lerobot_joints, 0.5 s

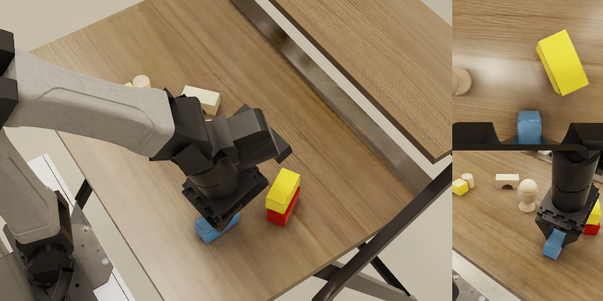R joints -20 81 45 -36 -9 -24, 235 -77 26, 33 4 -94, 10 -99 -1, 27. Camera -8 -486 900, 31 47 -82, 84 -55 0
{"j1.pos": -19.8, "j2.pos": 81.4, "j3.pos": 44.7, "j4.pos": -36.0, "j5.pos": -8.6, "j6.pos": -24.4, "grip.pos": 36}

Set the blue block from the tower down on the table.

{"j1.pos": -19.9, "j2.pos": 81.5, "j3.pos": 44.6, "j4.pos": -35.9, "j5.pos": -8.6, "j6.pos": -24.4, "grip.pos": 76}
